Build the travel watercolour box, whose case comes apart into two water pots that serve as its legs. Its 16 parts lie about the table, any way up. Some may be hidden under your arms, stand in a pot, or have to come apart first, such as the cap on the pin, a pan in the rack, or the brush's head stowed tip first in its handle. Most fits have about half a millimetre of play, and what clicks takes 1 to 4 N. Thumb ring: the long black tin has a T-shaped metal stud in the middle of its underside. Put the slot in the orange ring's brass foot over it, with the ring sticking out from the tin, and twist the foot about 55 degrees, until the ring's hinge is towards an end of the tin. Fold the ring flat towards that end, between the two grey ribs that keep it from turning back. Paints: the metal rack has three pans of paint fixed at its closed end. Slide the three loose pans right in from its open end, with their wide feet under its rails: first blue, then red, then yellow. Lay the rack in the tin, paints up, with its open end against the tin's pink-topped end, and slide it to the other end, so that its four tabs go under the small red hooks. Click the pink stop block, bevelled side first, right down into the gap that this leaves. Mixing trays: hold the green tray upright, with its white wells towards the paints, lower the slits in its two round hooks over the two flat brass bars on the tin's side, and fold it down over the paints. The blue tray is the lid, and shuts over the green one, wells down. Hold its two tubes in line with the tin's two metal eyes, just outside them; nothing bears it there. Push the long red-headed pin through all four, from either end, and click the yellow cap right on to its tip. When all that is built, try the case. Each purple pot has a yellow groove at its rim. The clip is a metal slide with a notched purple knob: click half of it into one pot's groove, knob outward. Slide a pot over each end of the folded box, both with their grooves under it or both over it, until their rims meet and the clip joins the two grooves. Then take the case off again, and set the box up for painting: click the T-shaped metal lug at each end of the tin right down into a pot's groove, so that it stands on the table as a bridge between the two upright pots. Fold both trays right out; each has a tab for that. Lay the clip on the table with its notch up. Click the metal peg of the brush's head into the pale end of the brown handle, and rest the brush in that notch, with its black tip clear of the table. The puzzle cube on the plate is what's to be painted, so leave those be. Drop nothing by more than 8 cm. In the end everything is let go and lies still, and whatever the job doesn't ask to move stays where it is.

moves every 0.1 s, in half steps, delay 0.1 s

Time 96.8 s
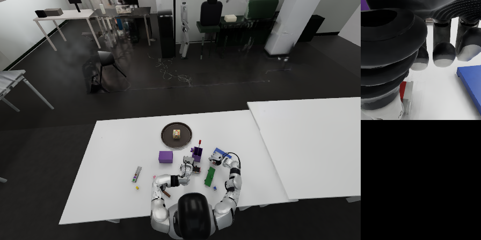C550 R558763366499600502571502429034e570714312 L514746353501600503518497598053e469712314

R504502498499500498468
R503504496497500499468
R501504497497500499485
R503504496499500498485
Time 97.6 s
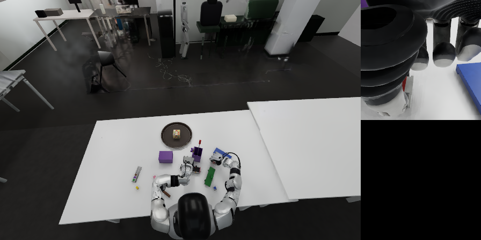C550 R559763365501600501571500429018e571714312 L514746353501600503518497598054e469712314

R496474502
R496480502
R495488503
R496494502
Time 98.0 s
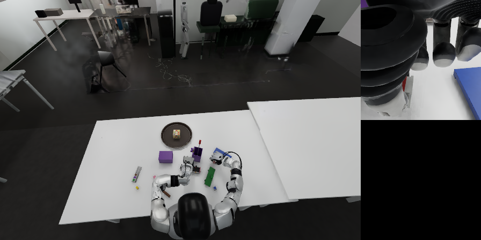C550 R559760365501600500571500429018e572714310 L514746353501600503518497598054e469712314

R499494503
R499496503
R499496503
R499496503
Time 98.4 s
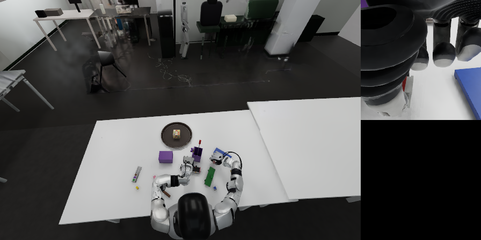C550 R559760365501600501571500429018e572714310 L514746353501600503518497598054e469712314

R499496503
R499496503
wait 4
R502484499500502500490
R504470498500506500490
R504466498500516500490
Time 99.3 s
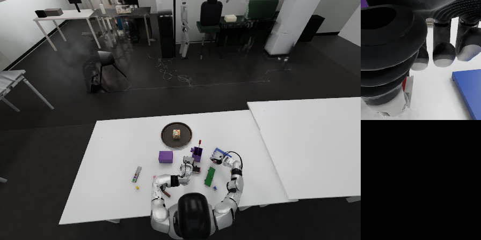C550 R559758365500600501570500428018e573715309 L514746353501600503518497598054e469712314

R506470499501528502490
R510474502502538504490
R513476503502542504490
R515482504502544504490
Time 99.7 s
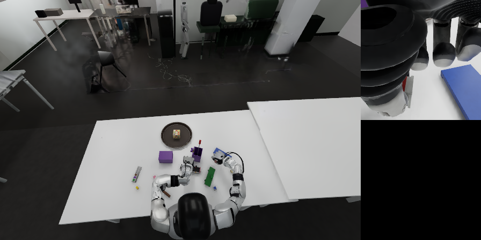C550 R561755364500600499556499417018e577720303 L514746353501600503518497598054e469712314

R514488502500544504490
R516496501500546504490
R518504500499546503490
R521512498500544500490
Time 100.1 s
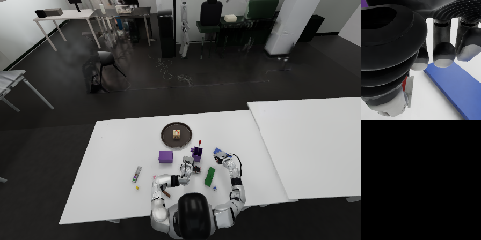C550 R563754364497600499533500405018e577725298 L514746353501600503518497598054e469712314

R524518499501542497490
R520524499500530496490
R517526498500520496490
R514526497499512494490
